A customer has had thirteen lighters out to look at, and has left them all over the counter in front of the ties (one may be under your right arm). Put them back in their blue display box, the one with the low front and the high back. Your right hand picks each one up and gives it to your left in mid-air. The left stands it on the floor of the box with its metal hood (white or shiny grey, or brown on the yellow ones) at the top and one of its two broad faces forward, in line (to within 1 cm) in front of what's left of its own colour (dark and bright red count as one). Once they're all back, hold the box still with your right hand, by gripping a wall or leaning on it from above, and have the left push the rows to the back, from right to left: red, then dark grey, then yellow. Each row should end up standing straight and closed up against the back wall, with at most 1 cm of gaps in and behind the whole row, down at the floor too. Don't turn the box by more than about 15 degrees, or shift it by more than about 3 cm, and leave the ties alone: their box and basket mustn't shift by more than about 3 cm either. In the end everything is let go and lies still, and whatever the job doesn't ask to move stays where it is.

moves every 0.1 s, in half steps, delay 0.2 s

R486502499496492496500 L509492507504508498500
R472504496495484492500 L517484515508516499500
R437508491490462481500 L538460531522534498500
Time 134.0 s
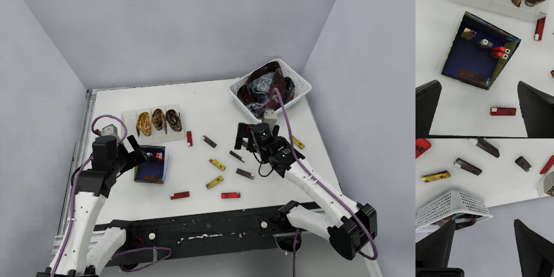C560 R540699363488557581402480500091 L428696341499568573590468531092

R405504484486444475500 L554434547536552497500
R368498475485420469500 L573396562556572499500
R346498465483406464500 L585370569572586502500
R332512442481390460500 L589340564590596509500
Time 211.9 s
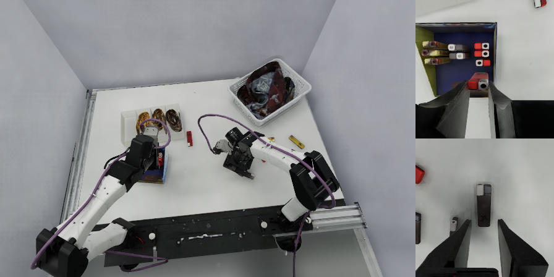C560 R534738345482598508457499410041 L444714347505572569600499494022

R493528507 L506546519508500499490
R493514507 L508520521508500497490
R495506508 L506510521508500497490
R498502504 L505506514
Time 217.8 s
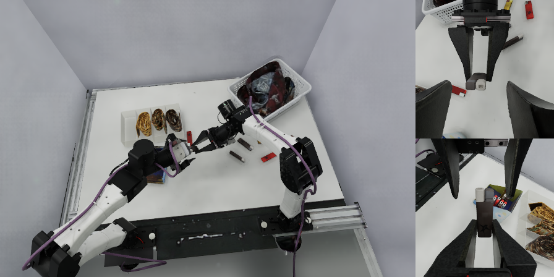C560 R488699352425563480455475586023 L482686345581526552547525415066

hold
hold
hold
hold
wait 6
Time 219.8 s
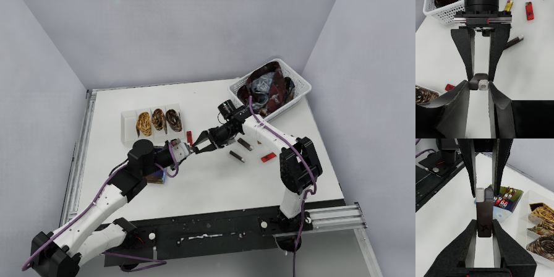C560 R488700352426564479454475585023 L482686345581525552547525415023

R500500502500502500516
hold
hold
hold
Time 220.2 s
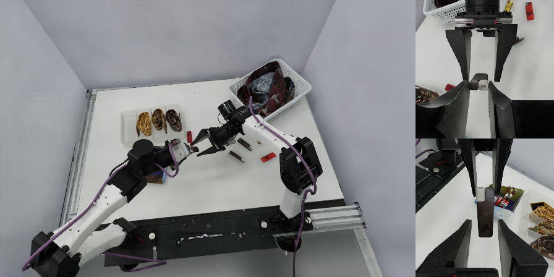C560 R488700351426564479455476586040 L482686345581525552547525415023

hold
R508490503
R518484505
R533476509506498499500 L496504502498498502490
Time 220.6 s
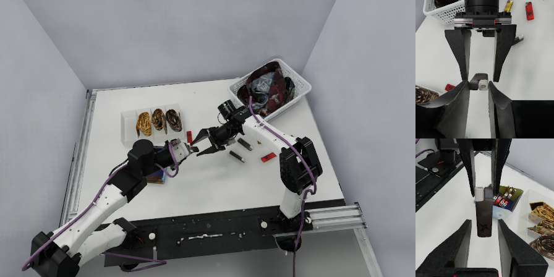C560 R488700352426564479455475586040 L482686345581525552547525415023

R547468510510494497500 L494506505496496502490
R546482508525482494500 L466512519484478503490
R538498505539470489500 L441518535472462504490
R534528499556454483500 L398524550453434506490
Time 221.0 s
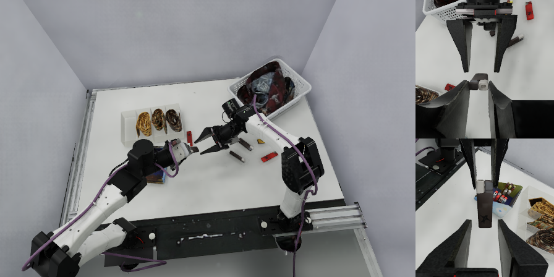C560 R494699354427565481455474586040 L482686345581526552547524415022

R536554499566440475500 L365526557443416505490
R548578504575424468500 L338532545435400507490
R557594511579412462500 L321544525431392506490
R571602514580396457500 L321552501433392506490
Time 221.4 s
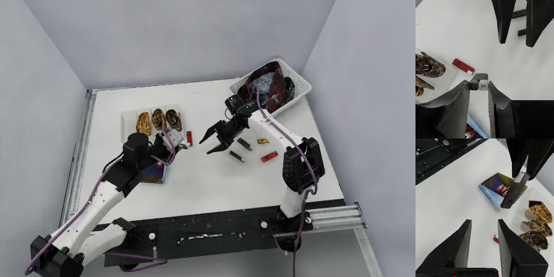C560 R499702355436575487437456564040 L466687353561540569572510431023

R581600517578386450500 L327556484437396505490
R590586526573376448500 L358562474449412506490
R598578532567370447500 L384566474459426505490
R601562539553370446489 L427560482474452504490
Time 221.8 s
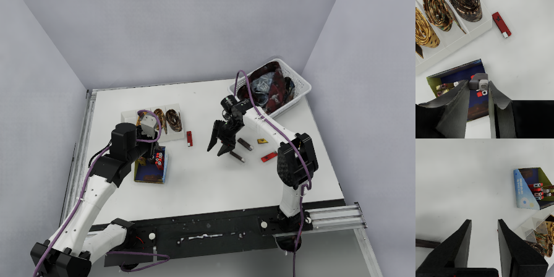C560 R508715357457590494410458510040 L443692354523561576596498472023

R601552543543374445489 L457552490484470503490
R589542542532386449492 L474542494490482503490
R577540539524396454500 L482536495490488503490
R558544531513420463500 L484524499494490501490
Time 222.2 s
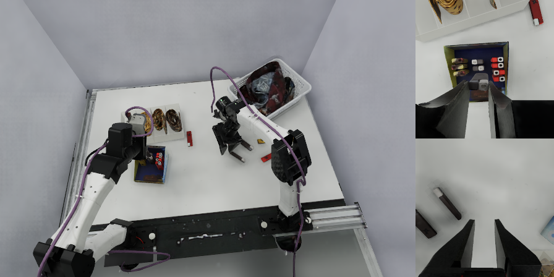C560 R520723363481598500414483452030 L436697352510568572599497488023

R542552526506438470500 L486518499496490502490
R527556516502460478500 L486516499496490502490
R515558509499474486500 L486516499496490502490
R508546501499484490500 L488516499496492502490
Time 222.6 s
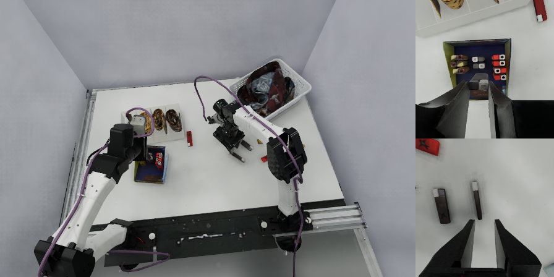C560 R526727367493600503431497427030 L436698352509569572599497490023

R504534500499488492500 L490514497498494502490
R502524500499490494500 L494508500
R500520500497492494500
R502518496495492494500 L500494502
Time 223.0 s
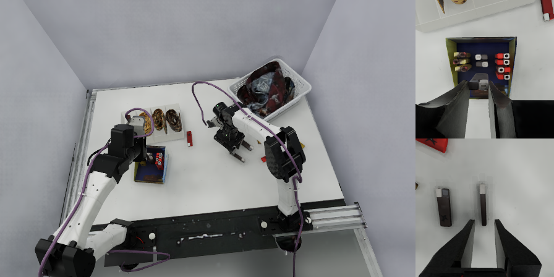C560 R526731367494600504434499425030 L434701351506571570600498493023

R502518494495494492500 L502494502
R502516494495494494500 L502494502
R502508496496496496500 L502494502
L502494500
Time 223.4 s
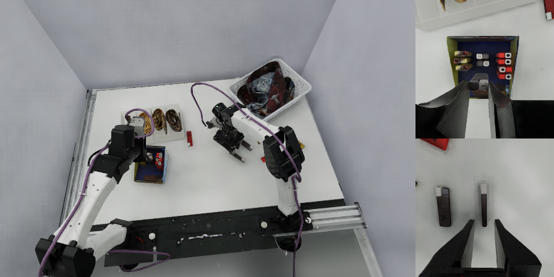C560 R526733367496600503436500423030 L434701351506571571600498494023

R502496500 L502496500
R502496500 L502496500
R502496500 L502496500
R500496500
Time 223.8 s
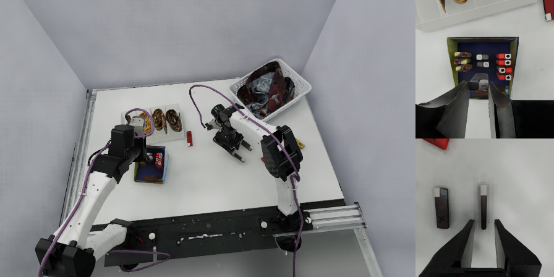C560 R526734367497600502437500422030 L434700352506570571600498494023

R500496502
R500496502
R500496504
R498496504
R498496504
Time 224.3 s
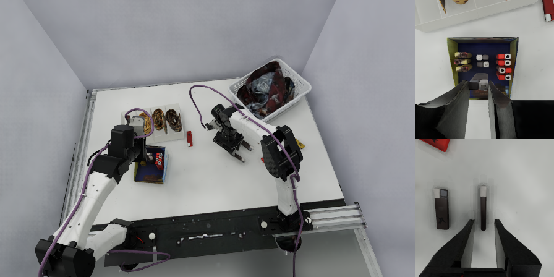C560 R526733367497600502437500422030 L434700351506570571600498494023

R498496504
R498498502
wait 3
R500506500 L500514504
R500512500 L501530506
R500524500 L501562508
R498536500 L501590506
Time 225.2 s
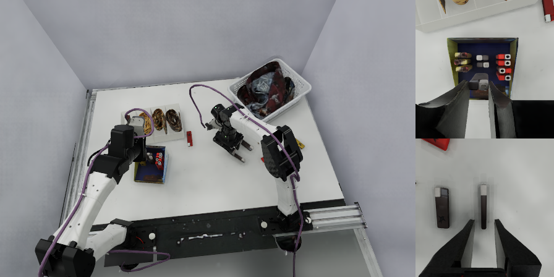C560 R526733367497600502437500422030 L434700352506569572600498494023

R498550500 L501602506
R502560496 L503600508
R505560492 L503576512
R504550494 L503556514
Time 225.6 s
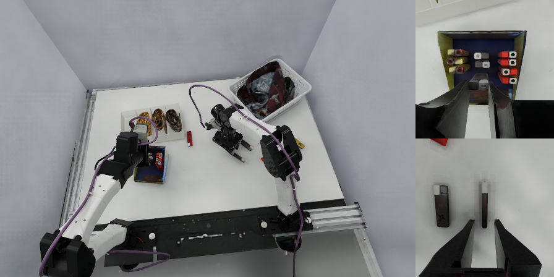C560 R526736368496600503437500422030 L434715351505571570600498494023

R500536496 L503530516
R502526496 L503520514
R503524492 L501516506
R505522490 L502516502
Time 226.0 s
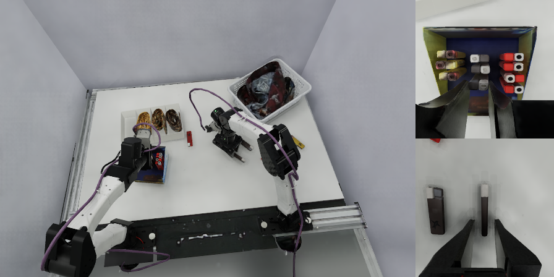C560 R526740368496600503437500422030 L434721352506570572600498494023

R505522490 L500516498
R507522491 L500518496
R507520491 L499518494494500501490
R502514494 L499518494494502501490
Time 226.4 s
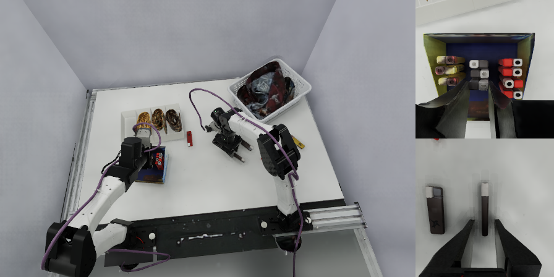C560 R526741368496600503437500422030 L434721353506568573600498494023

R500506498 L499518494
L499512494
L500506496
hold
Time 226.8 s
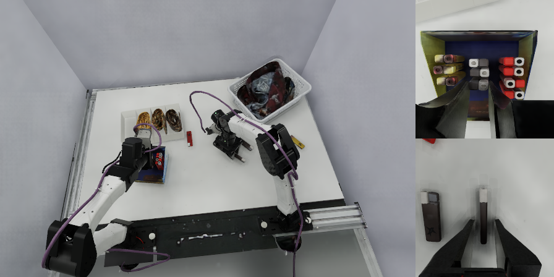C560 R526743367497600502437500422030 L434723353506570571600498494023

hold
hold
R500498498500500498469 L502504500498500500514
R500498498500500498470 L500508500496500502508
R500498498500500500481 L500508500496500502506
